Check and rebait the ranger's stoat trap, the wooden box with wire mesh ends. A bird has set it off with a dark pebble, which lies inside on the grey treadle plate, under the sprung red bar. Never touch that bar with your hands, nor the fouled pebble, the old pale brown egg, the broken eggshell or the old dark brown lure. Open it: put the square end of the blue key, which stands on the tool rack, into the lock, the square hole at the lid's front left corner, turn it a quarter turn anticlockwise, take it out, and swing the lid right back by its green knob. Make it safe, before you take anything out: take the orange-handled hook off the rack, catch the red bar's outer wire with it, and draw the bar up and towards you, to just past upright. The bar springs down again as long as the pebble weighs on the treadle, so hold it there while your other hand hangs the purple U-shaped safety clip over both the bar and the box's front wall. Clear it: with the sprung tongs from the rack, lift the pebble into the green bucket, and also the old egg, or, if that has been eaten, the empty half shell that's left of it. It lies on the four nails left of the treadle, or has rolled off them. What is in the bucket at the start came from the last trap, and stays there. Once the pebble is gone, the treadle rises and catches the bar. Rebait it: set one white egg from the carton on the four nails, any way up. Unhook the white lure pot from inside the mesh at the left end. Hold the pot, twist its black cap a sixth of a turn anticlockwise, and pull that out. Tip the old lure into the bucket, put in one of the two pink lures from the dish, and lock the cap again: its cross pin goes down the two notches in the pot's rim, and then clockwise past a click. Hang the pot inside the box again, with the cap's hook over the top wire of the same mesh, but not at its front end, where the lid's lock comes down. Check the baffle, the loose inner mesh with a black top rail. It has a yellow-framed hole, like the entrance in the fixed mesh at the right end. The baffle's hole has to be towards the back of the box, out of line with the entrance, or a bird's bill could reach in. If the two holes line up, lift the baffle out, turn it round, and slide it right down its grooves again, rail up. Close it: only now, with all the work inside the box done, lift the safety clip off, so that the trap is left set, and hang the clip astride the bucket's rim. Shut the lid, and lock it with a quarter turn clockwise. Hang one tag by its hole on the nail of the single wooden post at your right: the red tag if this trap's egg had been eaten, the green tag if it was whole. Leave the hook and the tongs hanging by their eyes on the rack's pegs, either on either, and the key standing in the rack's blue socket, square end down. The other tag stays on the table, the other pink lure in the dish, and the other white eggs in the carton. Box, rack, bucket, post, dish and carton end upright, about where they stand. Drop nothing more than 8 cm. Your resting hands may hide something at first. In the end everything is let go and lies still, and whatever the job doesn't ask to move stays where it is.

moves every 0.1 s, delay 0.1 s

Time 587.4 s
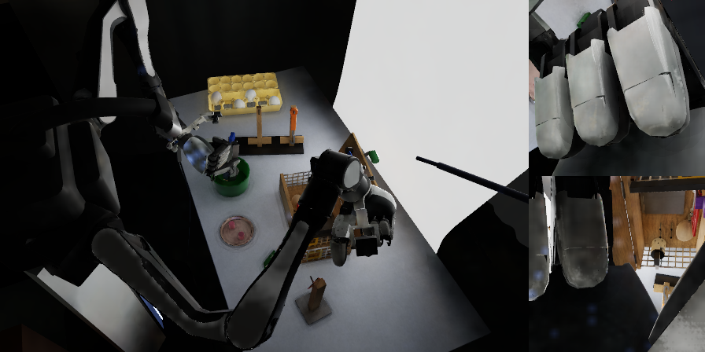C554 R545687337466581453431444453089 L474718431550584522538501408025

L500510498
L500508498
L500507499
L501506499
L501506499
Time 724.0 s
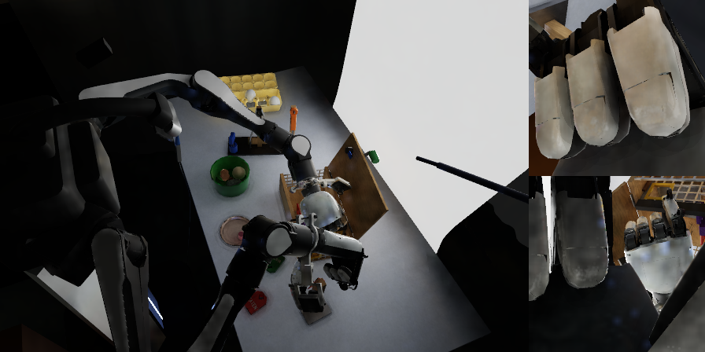C554 R529697320487595473414475454088 L538736379484598485522489403009

L500507499
L499507500
L499506499
L499507500
L500507500
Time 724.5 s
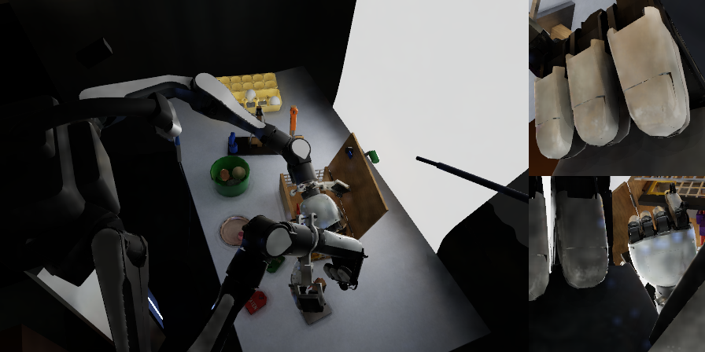C554 R529697320487595473414475454088 L538739379484598485522489403009

L500507500
L500505499
L499504499
L498504498
L498504499
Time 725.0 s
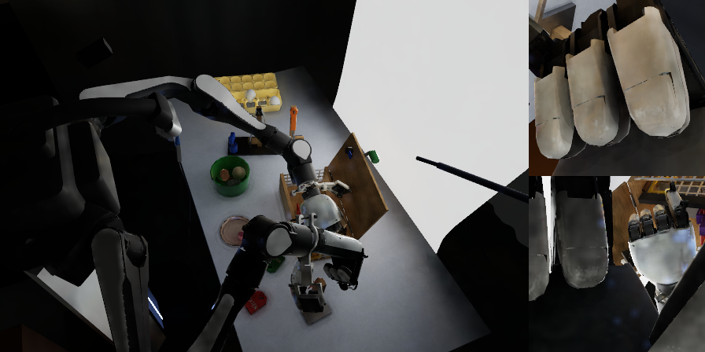C554 R529697320487595473414475454088 L539740379483597484522488403009

L498504499
L498504499
L498504499
L498504499
L498504499
L498504499
L498503499
L498503500
L500500500
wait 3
L500500499500500500524
L500500500500500500524
L499487500500500500518
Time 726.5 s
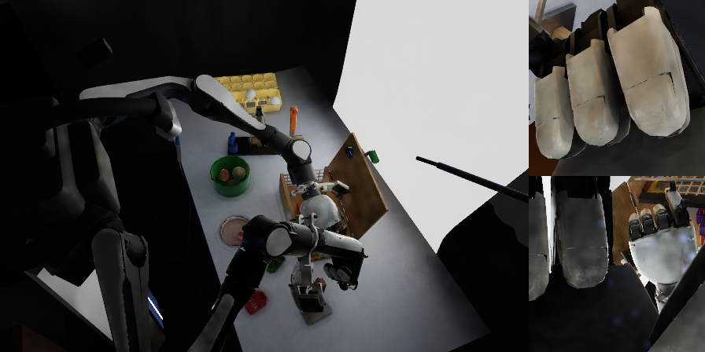C554 R529697320487595473414475454088 L538741378483598485521489403016

L501469502499499500512
L495456503500499500511
L489453507501499500509
L480463510503500501513
L478474510503500501512
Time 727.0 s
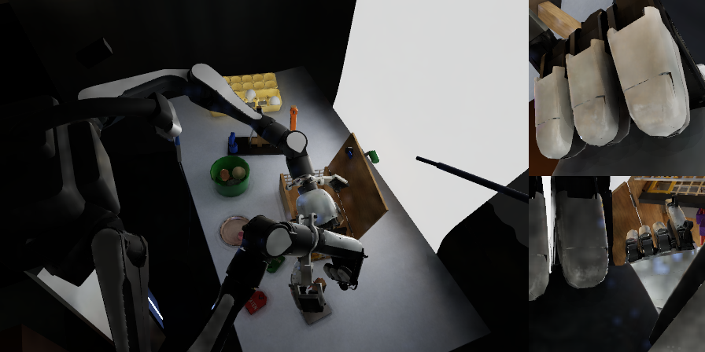C554 R529697320487595473414475454088 L534729378481598489520493402025

L481481509502500500510
L484484508501500501507
L490487507501499501506
L493492506500499500508
L494497505500499500508
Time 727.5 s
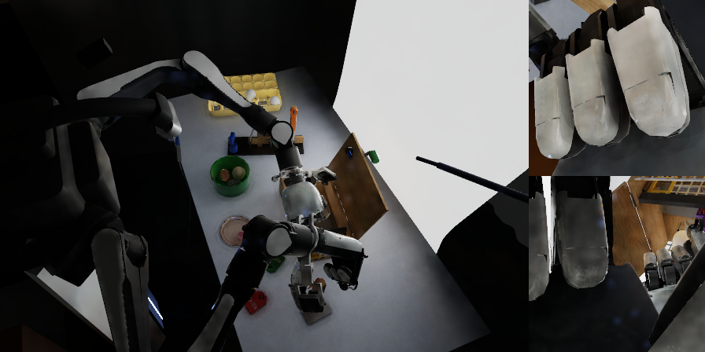C554 R529697320487595473414475454088 L525724380480598494518498402032

L494500505500499501507
L495501505500498501505
L495500504500498502505
L495500504500499502505
L495500504
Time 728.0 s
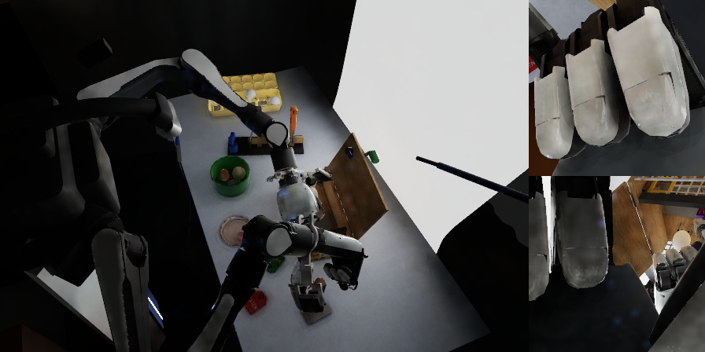C554 R529697320487595473414475454088 L522725380480598496517500401035

L496500504
L498498505
L501496504
L502496504
L502496503
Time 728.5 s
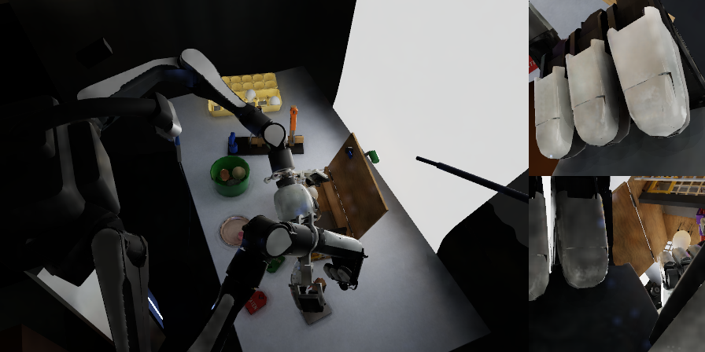C554 R529697320487595473414475454088 L520727380479598497517500401035

L502496503
L502496503
L502496503
L502496503
L501496503
L501497502
L501498501
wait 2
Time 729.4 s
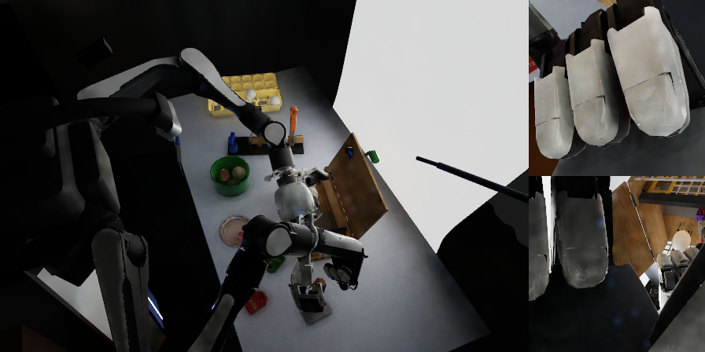C554 R529697320487595473414475454088 L521726381479598496518499402035

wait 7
L500502500
L500505500
L501506500
L501508501
L501509501
L500508499
L500508499
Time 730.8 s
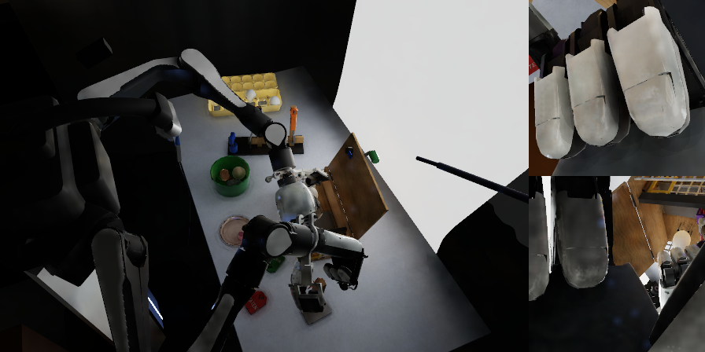C554 R529697320487595473414475454088 L521728382478597495519499402035

L501508499
L500508500
L500508500
L500508499
L501508499
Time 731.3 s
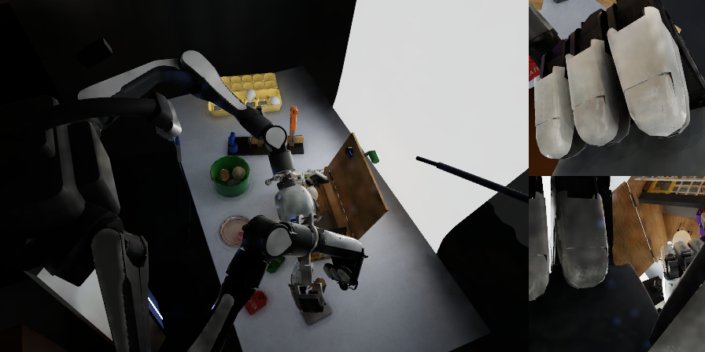C554 R529697320487595473414475454088 L521731382478597495519499402035

L501506499
L500503500
L500502500
hold
L501502500
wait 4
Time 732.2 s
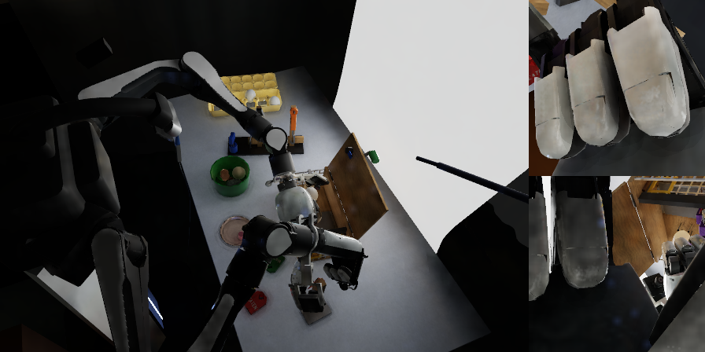C554 R529697320487595473414475454088 L521732382478597495519499402035

hold
hold
L500500500500500500470
L500500500500500500470
L500500500500500500478
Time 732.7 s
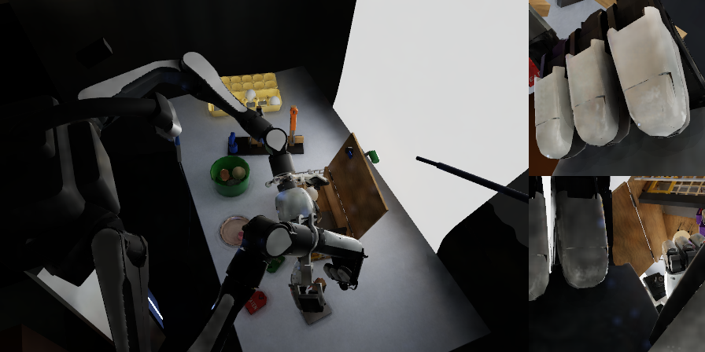C554 R529697320487595473414475454088 L521732381479598495518499402025

L500500500500500500491
L500500500500500500491
L500500500500500500491
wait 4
R502499515504502501496 L500495500
R505497530508504501500 L500490500
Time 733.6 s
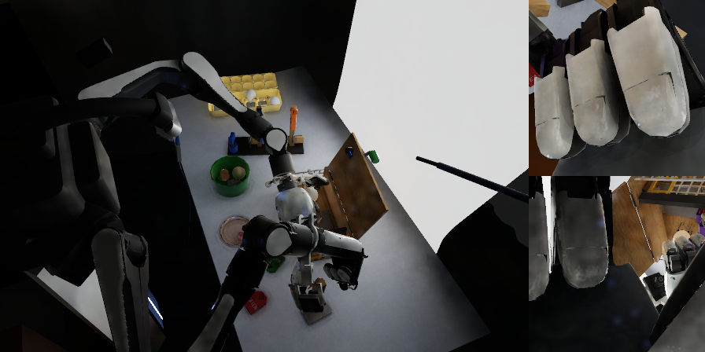C554 R528697321485596476413476456088 L521732381479598496518499402020

R509495539508503500500 L500486501
R507495528504500500500 L500488500
R506496528504500500493 L501484499
R507496533507503500493 L500481499
R509495539508503500494 L500476499
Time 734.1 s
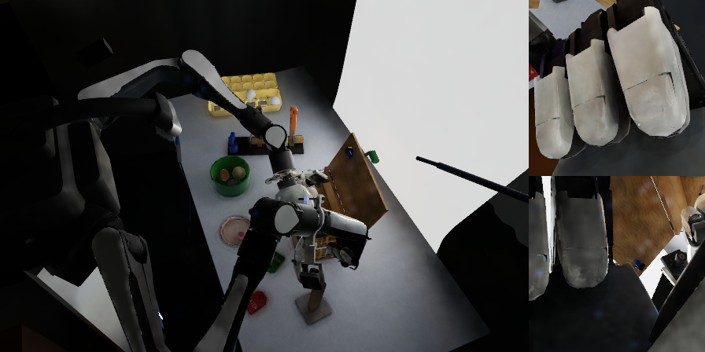C554 R531696334483598489411479459086 L521728382479598496518500402020

R506496528505500500500 L500482500
R506496529505500500492 L497483505500501499490
R506496533507503501492 L492483510500502500490
R508495539508504501494 L490480513500503501490
R505496528505501500500 L495485510
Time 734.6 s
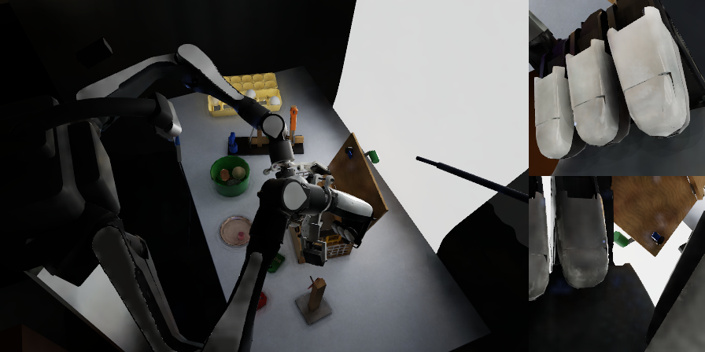C554 R534694350480598505408484464076 L519719383479598497515500401020

R505496528505500499492 L492489513500502500490
R506497533507503500492 L487492518500504500490
R508496538508504501494 L484490522500505500490
R504497528505501500500 L491493516
R504497529505501500491 L490495516499503500490
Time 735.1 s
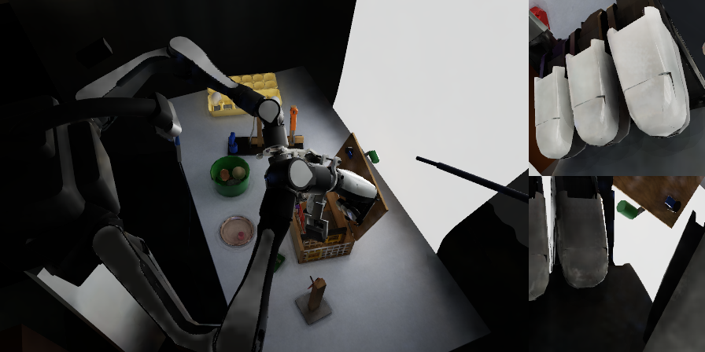C554 R536692364481597517407488466070 L514715391478598498510500400020

R505497533507503501491 L487498520499505500490
R507496539508504501494 L482499523500506501490
R504497528505501500500 L489500518501503500490
R506497528505501500491 L489501517500503500490
R510497532508504501491 L486501519500505500490
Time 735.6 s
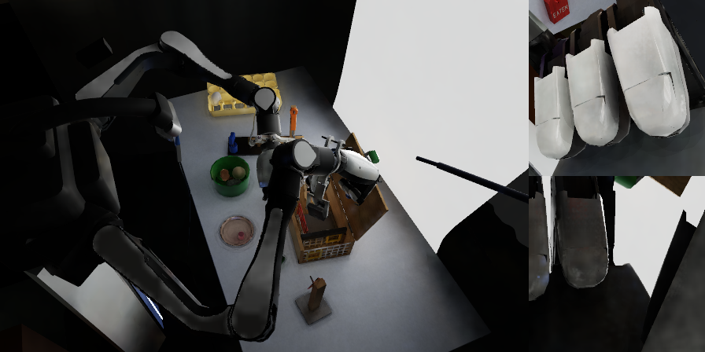C554 R538691377481593530405489471061 L509715398480598499502500400020

R514497537509505501493 L482503523500506501490
R507498526505501500500 L489502517500503501490
R512498524505501500492 L489502517500503501490
R520497526508503501492 L487503519500505500490
R528496528509505501494 L483504523500506500490
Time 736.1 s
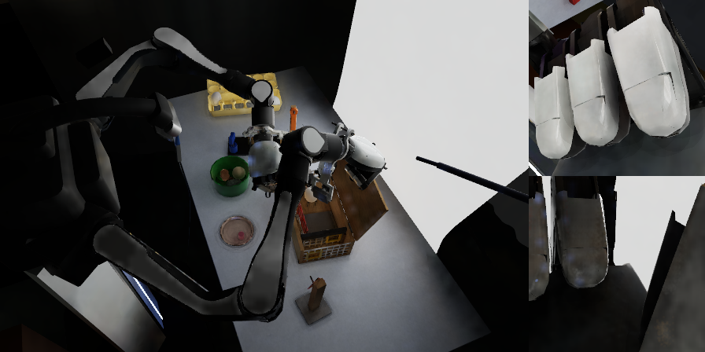C554 R544690389481589542403491476052 L504716404479598501493500400020

R531496525508505500492 L483505526500505501490
R534497521508504500493 L483505526500505501490
R536498519508504501494 L483505525500505501490
R524499511505503501500 L490503517
R524499511504503500493 L489502518500503500490
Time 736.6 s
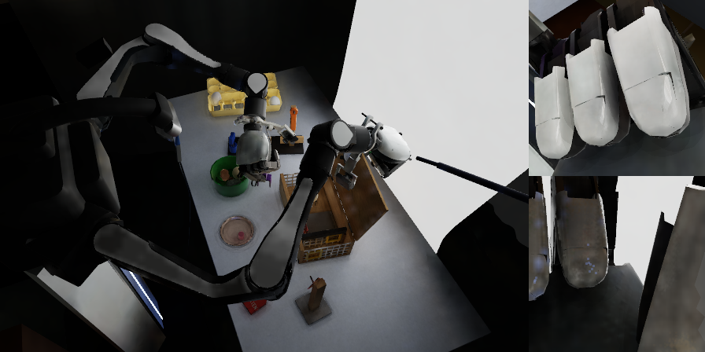C554 R559688398484582555402493482044 L496718415479598503483500401020

R529499513506503501494 L487503520500505499490
R533499515507503500495 L483505523500505501490
R524508517505503500500 L482507527501505501490
R512517520502502500500 L483508526500505501490
R504518518 L486507521500504501490
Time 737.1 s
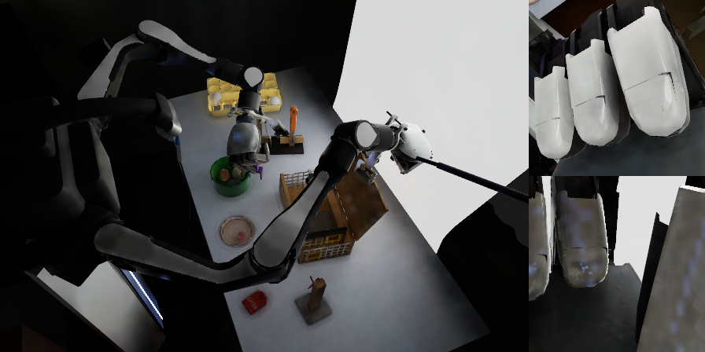C554 R572690404488576563401494488039 L488721424480598505473500404020

R499515517 L491510514
R497512514 L494512509500501500490
R497511510 L494513507500501501490
R498508506 L496509505
R499506505 L498507503
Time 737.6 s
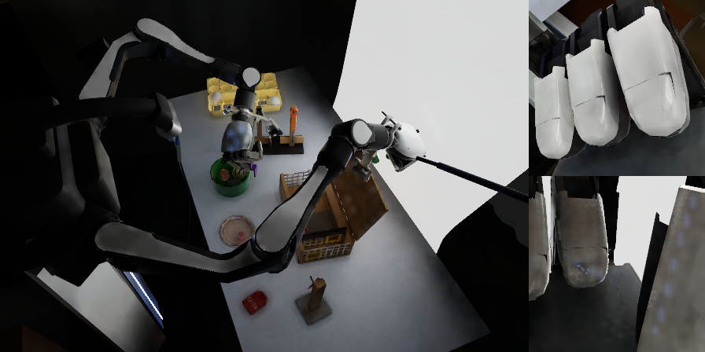C554 R570695410486577563401493487039 L485726429479598506471499404020

R499505505 L500507501
R499506505 L500507500
R499506505 L500507500
R499505505 L500507500
R499505504 L500507500
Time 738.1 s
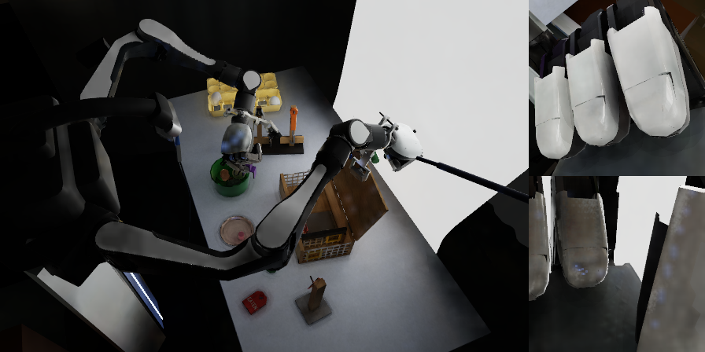C554 R570697412486577563401493487039 L485729429479598506470499405020

R499504503 L500505499
R499503502 L500502499
hold
hold
hold
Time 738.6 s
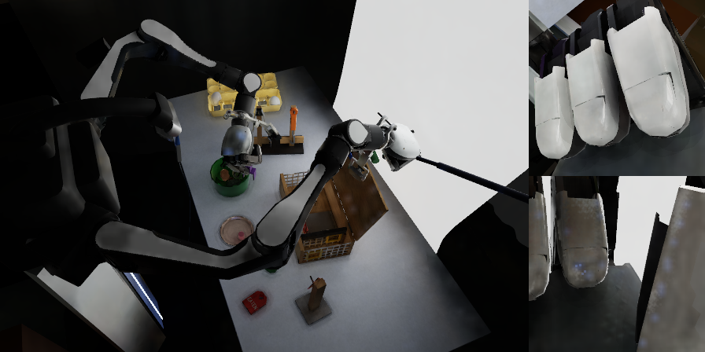C554 R570698413486577563401493487039 L485730429479598506470499404020

hold
L500502500500501499490
L500505500
L500507501
L500507501
L500507500
L500506500
